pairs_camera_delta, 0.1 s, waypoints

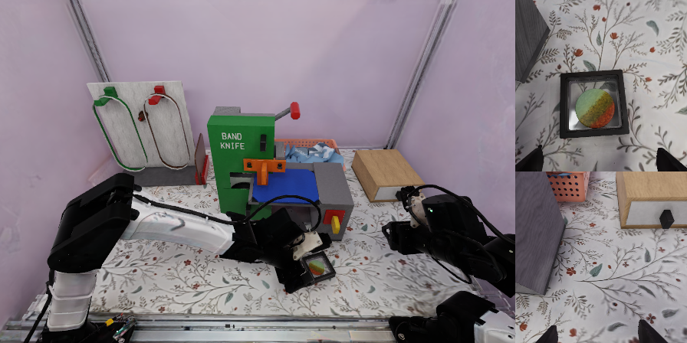R 355 146 625, -6 0 100, 100 -6 6, 61. L 118 243 631, 64 48 60, 23 63 -74, 90. Camera 647, -1 -77 -64

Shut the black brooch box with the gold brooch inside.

R: position x=-1 y=+0 z=+0 rotation rx=-0.2 ry=+0.4 rz=-0.2 grip=-1 | L: position x=-11 y=-6 z=-2 rotation rx=-0.9 ry=-0.7 rz=+0.0 grip=-1
